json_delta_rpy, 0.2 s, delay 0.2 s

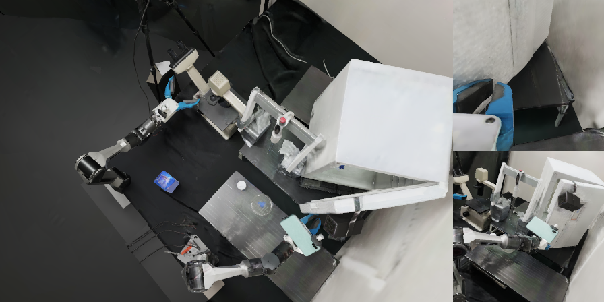R 455 -185 91, 89 -19 -42, -21 -98 1, 8. Camera 198 68 1409, 15 15 -98, 71 -71 0

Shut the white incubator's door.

{"arm": {"position": {"x": 12.8, "y": 17.8, "z": 0.6}, "rotation": {"roll": -0.2, "pitch": -0.1, "yaw": 1.3}}}
